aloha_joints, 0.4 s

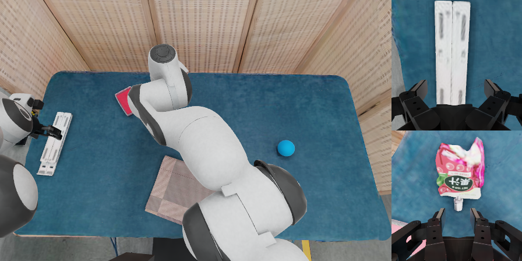R joints 32 57 -4 -67 9 133 22, 692 156 72, 12 12 -99, -65 -74 -17, 38. L joints 7 32 27 -116 -23 143 3, 495 582 70, 0 0 -100, 2 -100 0, 85. Camera 249 -6 873, 37 3 -93, 8 -100 0
[0.128, 0.551, 0.468, -2.030, -0.403, 2.489, 0.054, 1.00, 0.564, 0.995, -0.069, -1.175, 0.149, 2.327, 0.376, 0.45]

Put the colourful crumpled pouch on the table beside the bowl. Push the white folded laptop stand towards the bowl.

[0.160, 0.592, 0.447, -2.015, -0.426, 2.513, 0.118, 1.00, 0.563, 1.028, -0.068, -1.152, 0.148, 2.338, 0.397, 0.45]
